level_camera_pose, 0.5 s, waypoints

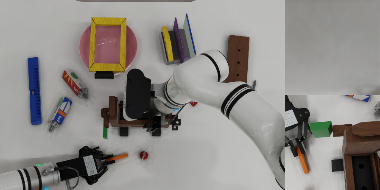R 14 903 201, -26 97 1, 0 0 100, 52. L -82 934 93, 83 49 26, -30 0 95, 7. Camera 950, 0 96 27, 100 0 0
R504726300474597501500500600052 L480734273583549526470500595007

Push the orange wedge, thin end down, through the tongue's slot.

R504726300474597501500500600010 L475720270583552523480489597000
